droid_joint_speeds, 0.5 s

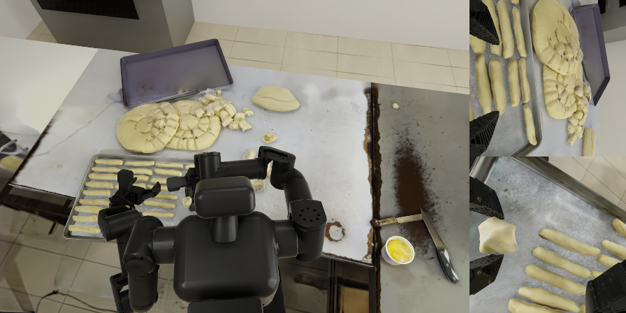R joints -67 -4 82 -108 -30 80 36, 281 173 93, -10 35 -93, 96 27 -1, 54. L joints 22 13 30 -154 -6 73 -50, 374 337 169, 78 -21 -60, -27 -96 -1, 95. Camera -200 -35 1274, 51 -1 -86, -6 -100 -3

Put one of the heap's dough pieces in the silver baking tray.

[-0.01, 0.02, 0.02, -0.01, -0.04, 0.03, -0.04, 0.45, 0.00, 0.00, 0.00, 0.00, 0.00, 0.00, 0.00, 0.00]
